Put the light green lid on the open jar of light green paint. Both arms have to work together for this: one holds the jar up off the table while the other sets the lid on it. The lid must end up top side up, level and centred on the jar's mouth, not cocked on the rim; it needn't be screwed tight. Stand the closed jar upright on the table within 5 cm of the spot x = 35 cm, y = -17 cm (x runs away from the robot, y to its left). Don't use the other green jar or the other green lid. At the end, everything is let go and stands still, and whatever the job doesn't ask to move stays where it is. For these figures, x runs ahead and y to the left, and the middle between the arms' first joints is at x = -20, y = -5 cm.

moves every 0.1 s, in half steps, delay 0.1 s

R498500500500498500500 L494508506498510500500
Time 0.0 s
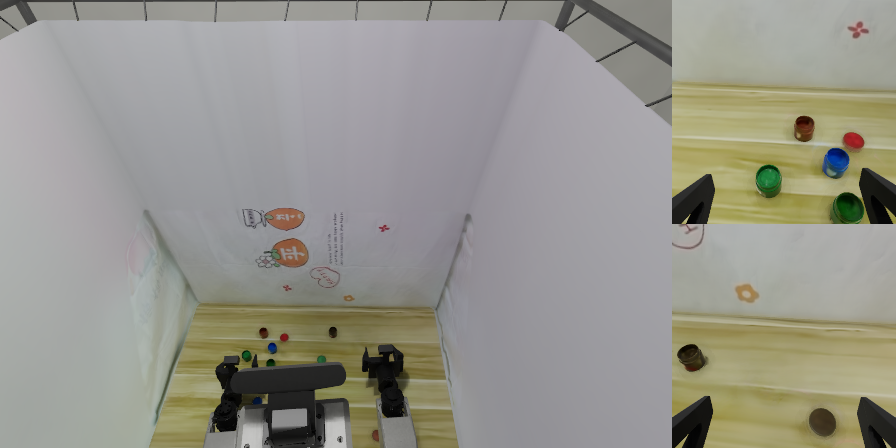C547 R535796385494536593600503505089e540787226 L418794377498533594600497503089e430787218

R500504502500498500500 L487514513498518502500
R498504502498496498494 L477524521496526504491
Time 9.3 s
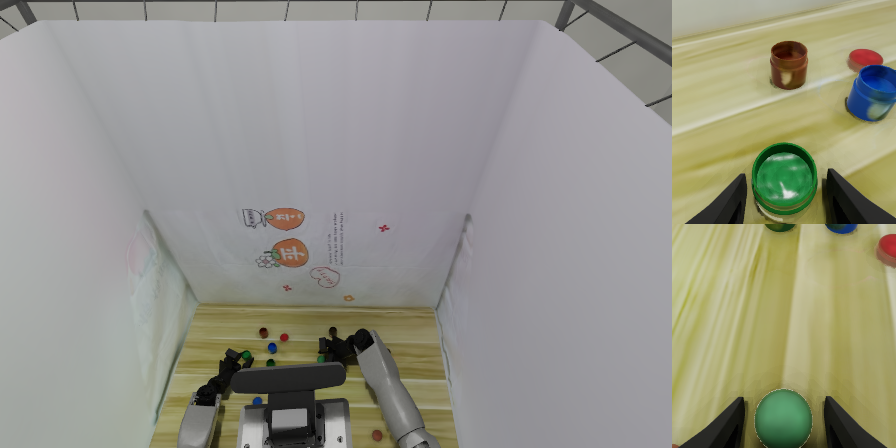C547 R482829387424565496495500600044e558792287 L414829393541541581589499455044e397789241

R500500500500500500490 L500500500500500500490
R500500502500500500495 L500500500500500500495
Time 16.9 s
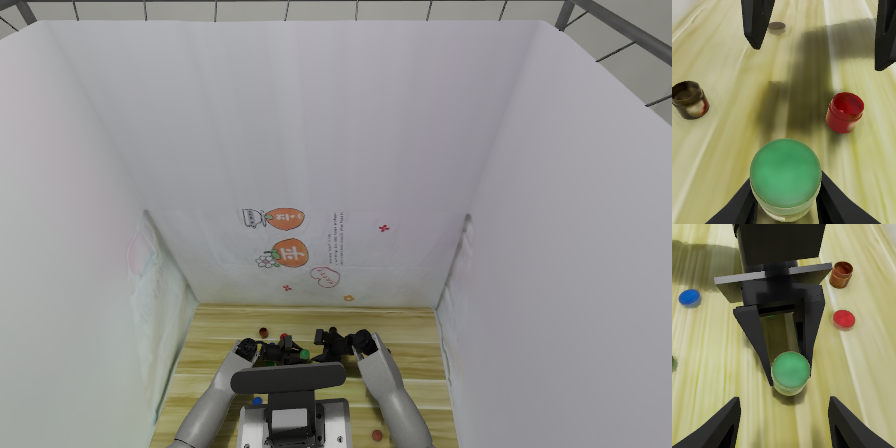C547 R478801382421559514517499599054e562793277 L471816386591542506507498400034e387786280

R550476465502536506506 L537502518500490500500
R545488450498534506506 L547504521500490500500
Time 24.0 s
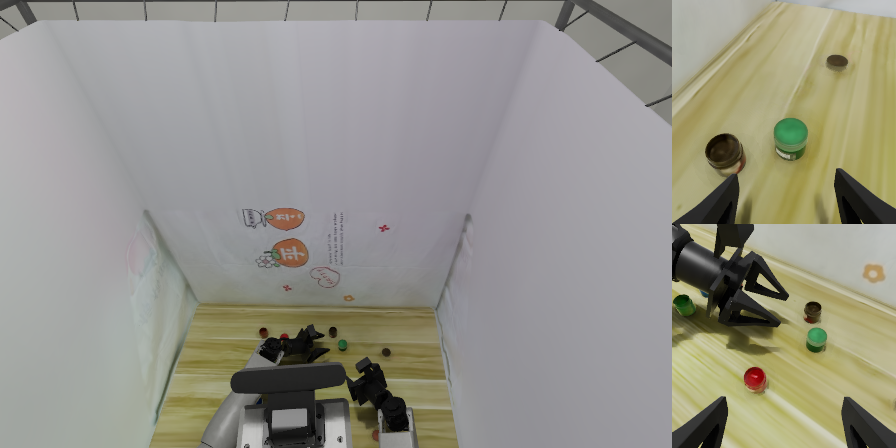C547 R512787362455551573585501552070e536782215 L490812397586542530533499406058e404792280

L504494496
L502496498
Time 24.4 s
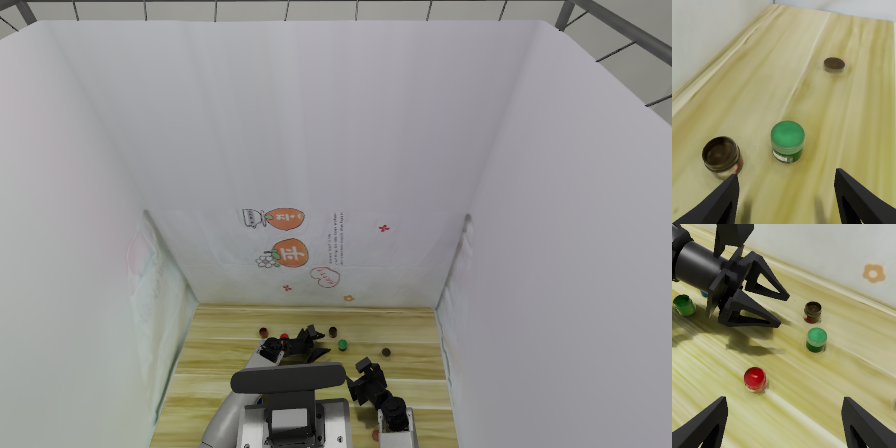C547 R512787362455551573585501552070e536782215 L490812397586542529532499405058e404792280

hold
hold
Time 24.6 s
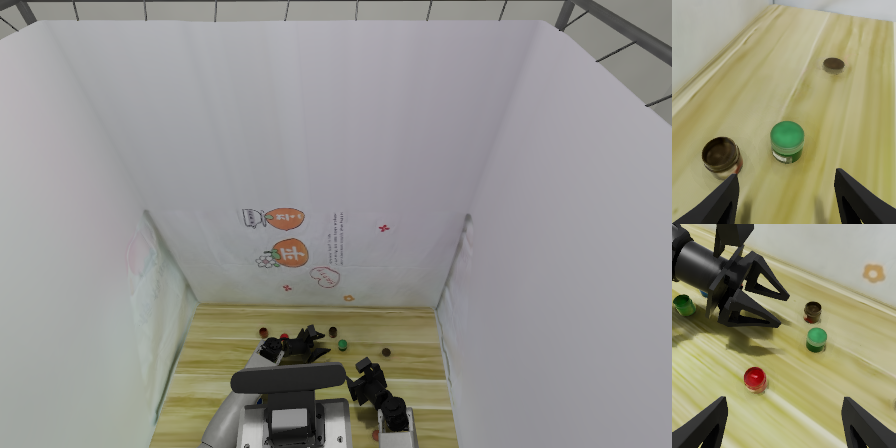C547 R512787362455551573585501552070e536782215 L490812397586542529532498405058e404792280

hold
hold
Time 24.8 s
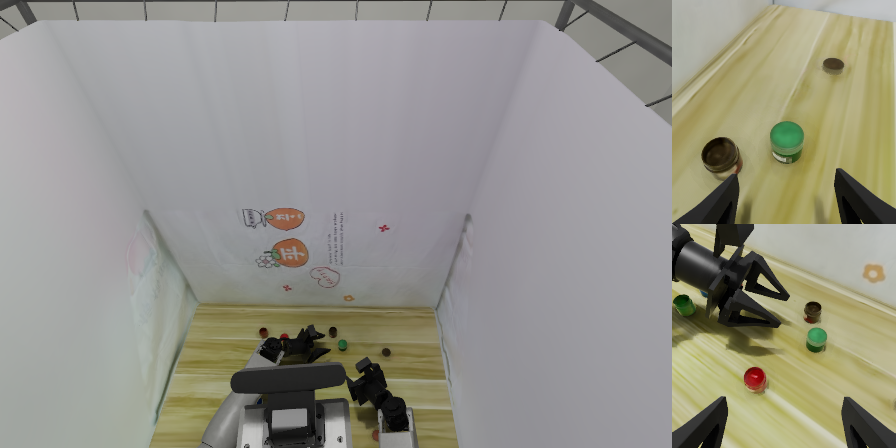C547 R512787362455551573585501552070e536782215 L490812397586542529532499405058e404792280

hold
hold
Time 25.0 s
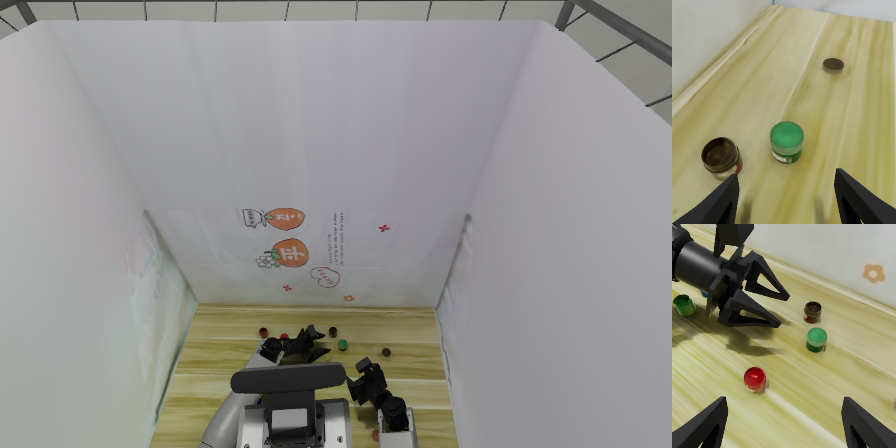C547 R512787362455551573585501552070e536782215 L490812397586542529532499405058e404792280

hold
hold
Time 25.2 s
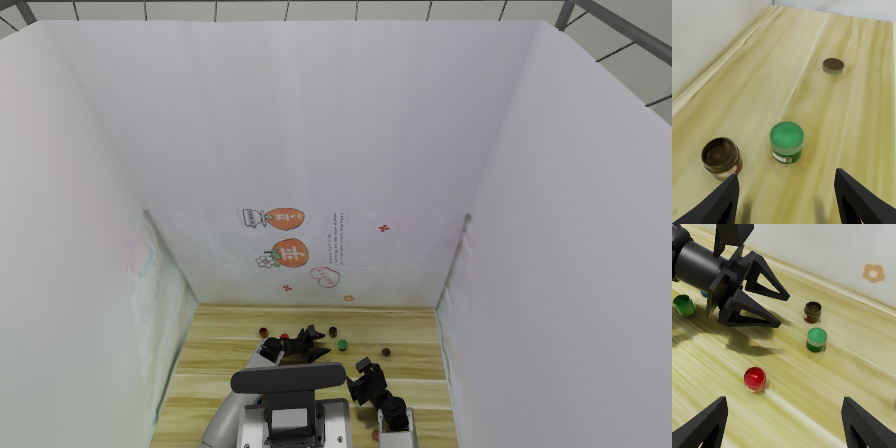C547 R512787362455551573585501552070e536782215 L490812397586542529532499405058e404792280

hold
hold
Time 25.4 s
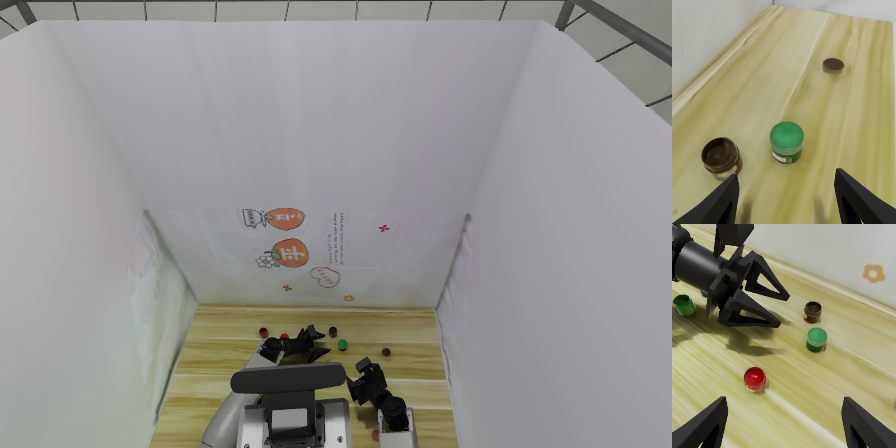C547 R512787362455551573585501552070e536782215 L490812397586542529532499405058e404792280

done
